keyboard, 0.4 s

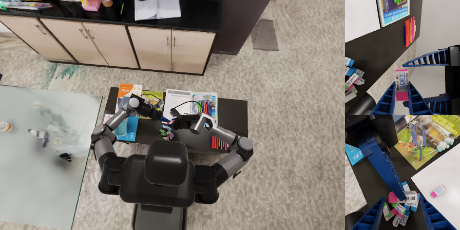R -1 1093 284, -60 77 21, 59 25 77, 54. L -22 1098 293, 85 44 -27, 45 -89 -5, 16. Camera 1266, 1 95 30, 100 -1 0

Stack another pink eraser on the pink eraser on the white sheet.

R> d72 r8 s2 L> a2 f9 w10 i6 q3 j7 x7
